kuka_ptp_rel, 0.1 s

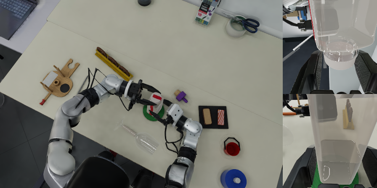R joints -53 -15 12 61 14 -17 72, 352 1 67, 17 97 -16, 99 -17 0, 55. L joints -70 40 -83 44 86 31 66, 354 8 163, 10 -99 7, 99 10 0, 38. Camera 106 -58 940, 29 14 -95, 45 -89 0

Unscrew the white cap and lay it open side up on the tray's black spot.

R: PTP_REL {A1 1.59, A2 -0.23, A3 0.08, A4 -3.43, A5 -0.08, A6 1.88, A7 -1.62}
R: GRIP(14.4)
L: PTP_REL {A1 0.36, A2 2.04, A3 -0.74, A4 -4.29, A5 1.14, A6 0.86, A7 -5.02}
L: GRIP(0.0)
